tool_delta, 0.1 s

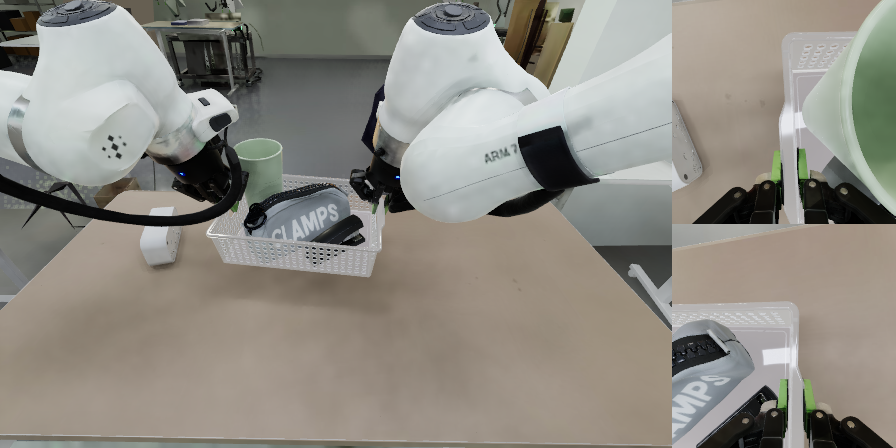R 89 341 487, -6 91 42, 99 11 -10, 12. L -196 344 488, 14 91 39, 99 -10 -10, 12. Camera 484, 1 62 78, 100 -2 0

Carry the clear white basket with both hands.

R505467505500500497489 L501467496501500497489
